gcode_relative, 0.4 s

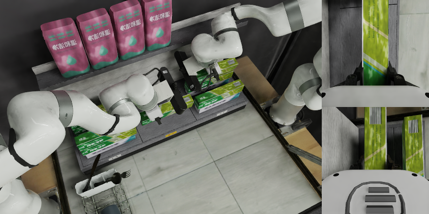R 232 -275 205, 21 -42 -88, -97 0 -23, 39. L 147 21 183, 15 -26 -96, -99 -2 -14, 34. Camera -322 210 1070, 47 -21 -86, -40 -92 1

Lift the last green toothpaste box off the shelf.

T1 G91 G1 X-0.1 Y0.1 Z-8.8 A0.0 B0.0 C0.0 S30.8
T2 G91 G1 X0.0 Y0.0 Z0.0 A0.0 B0.0 C0.0 S26.4
